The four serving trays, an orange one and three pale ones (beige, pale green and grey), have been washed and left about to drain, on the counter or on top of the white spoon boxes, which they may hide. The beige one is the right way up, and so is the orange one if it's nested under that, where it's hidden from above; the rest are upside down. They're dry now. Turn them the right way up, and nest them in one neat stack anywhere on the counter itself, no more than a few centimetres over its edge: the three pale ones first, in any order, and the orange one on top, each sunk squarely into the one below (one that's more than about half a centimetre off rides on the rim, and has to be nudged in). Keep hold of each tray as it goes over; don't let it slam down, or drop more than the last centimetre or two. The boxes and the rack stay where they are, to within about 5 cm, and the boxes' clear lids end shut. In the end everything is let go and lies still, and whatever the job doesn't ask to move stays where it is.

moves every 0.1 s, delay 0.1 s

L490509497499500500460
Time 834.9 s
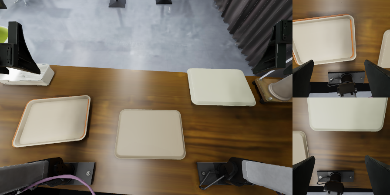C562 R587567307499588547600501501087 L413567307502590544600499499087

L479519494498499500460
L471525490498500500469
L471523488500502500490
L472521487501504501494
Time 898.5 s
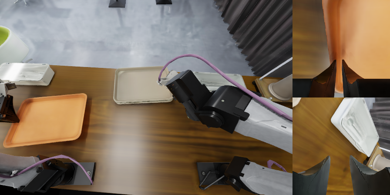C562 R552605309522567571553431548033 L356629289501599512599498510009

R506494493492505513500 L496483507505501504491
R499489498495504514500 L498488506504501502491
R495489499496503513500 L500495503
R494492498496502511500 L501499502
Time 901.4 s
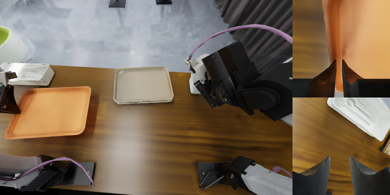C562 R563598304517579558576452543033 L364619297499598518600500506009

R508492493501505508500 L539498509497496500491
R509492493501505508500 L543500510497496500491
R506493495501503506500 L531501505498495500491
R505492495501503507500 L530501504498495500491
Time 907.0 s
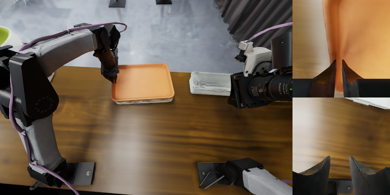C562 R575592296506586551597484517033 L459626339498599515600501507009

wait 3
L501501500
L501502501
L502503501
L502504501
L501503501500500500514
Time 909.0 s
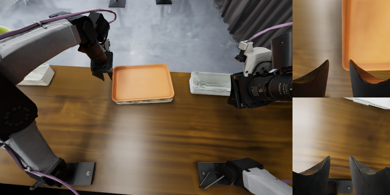C562 R575592296506586551597484517033 L453613334500597522600498507035

L464478473508505502500
L466477473509505502500
L465474473510505502500
L468462472511505502500
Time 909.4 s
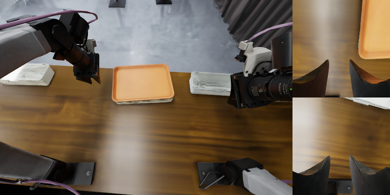C562 R575592296506586551597484517033 L443607325500595530600498505035

L472455471511505502500
L478454473510505502500
L481457475509505502500
L487473484505504502500
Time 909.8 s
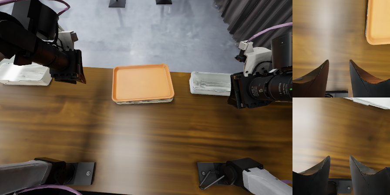C562 R575592296506586551597484517033 L435594316502591541600498502035

L491484493503503502500
L494490499502502501500
L494490500503501501500
L494490500503501501500
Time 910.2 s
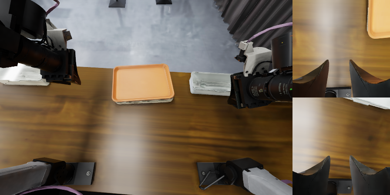C562 R575592296506586551597484517033 L434591314502591542600498499035

L494490500503501501500
L495490500
L497491500
L499494500
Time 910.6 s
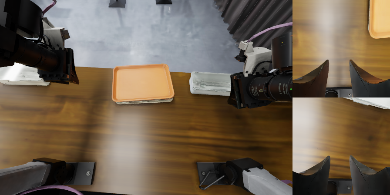C562 R575592296506586551597484517033 L433590314502590543600498499035

L499498500
L500500500
hold
hold
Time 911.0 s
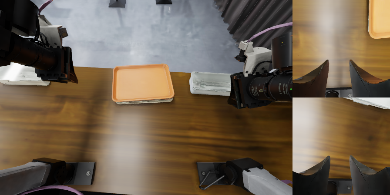C562 R575592296506586551597484517033 L433588314502589545600499498035

hold
hold
hold
hold
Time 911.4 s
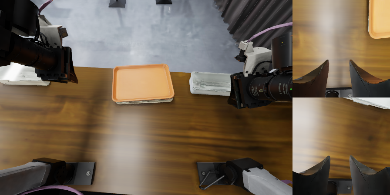C562 R575592296506586551597484517033 L433588314502589545600499498035

hold
hold
hold
hold
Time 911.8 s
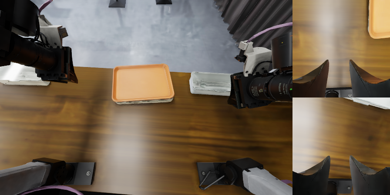C562 R575592296506586551597484517033 L433588314502589545600499498035

hold
hold
hold
hold
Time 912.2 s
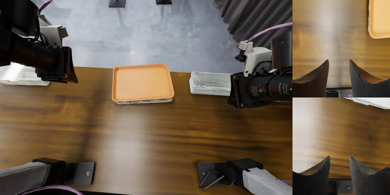C562 R575592296506586551597484517033 L433588314502589545600499498035

done
